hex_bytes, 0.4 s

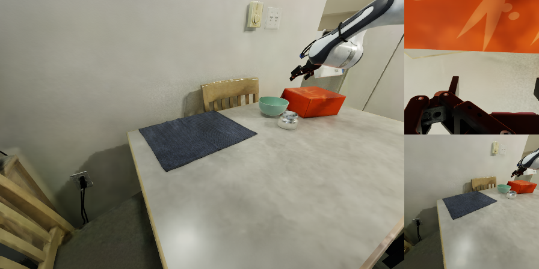R 546 209 954, -12 75 65, -98 2 -20, 88. Camera 363, 0 52 86, 100 1 0

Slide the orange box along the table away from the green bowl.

8017F9802800800800000
